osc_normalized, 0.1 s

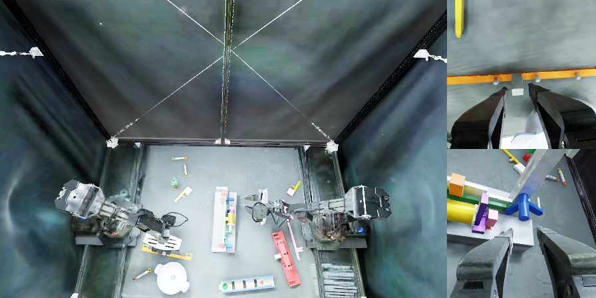R 87 -91 114, 28 87 -41, 86 -4 51, 24. L -121 251 30, -26 5 -97, -17 -98 0, 21. Camera -219 19 1244, 45 -2 -89, 1 -100 2

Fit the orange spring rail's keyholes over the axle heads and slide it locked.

[0.000, 0.000, 0.000, 0.000, 0.000, 0.000, 0.24, -0.002, -0.003, -0.006, 0.000, 0.000, 0.000, 0.36]
